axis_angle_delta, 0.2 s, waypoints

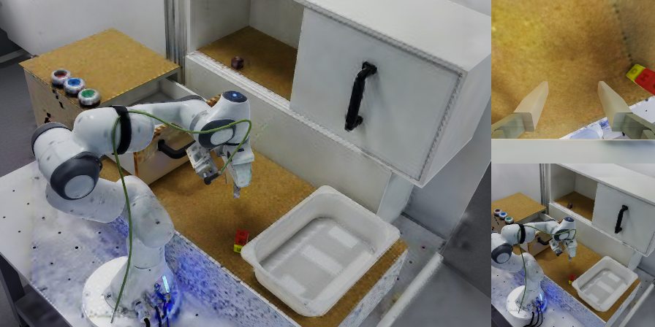R 282 -85 110, -1 -5 -100, -45 -89 5, 66. Camera -625 -895 1266, 58 49 -65, 68 -73 6

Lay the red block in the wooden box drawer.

position: -0.7 -2.1 -0.6; rotation: -0.39 -0.07 -0.92 3.8
